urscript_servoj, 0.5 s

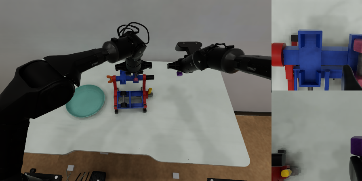R joints 15 107 -71 -11 20 20, 461 -175 205, 57 10 -81, 12 -99 -4, 8. L joints -38 130 -111 19 61 -53, 442 23 183, 34 2 -94, 13 -99 2, 23. Camera 10 -9 658, 58 3 -82, 6 -100 0
servoj([0.2612, 1.8733, -1.2330, -0.1940, 0.3549, 0.3513]) # right
rq_move(235) # right
servoj([-0.6685, 2.2631, -1.9397, 0.3250, 1.0585, -0.9336]) # left
rq_move(197) # left

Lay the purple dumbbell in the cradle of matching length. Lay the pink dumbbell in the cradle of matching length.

servoj([0.4159, 1.9157, -1.3044, -0.4083, 0.4205, 0.6674]) # right
rq_move(255) # right
servoj([-0.5827, 2.0836, -1.7030, 0.3385, 1.0362, -0.9824]) # left
rq_move(196) # left
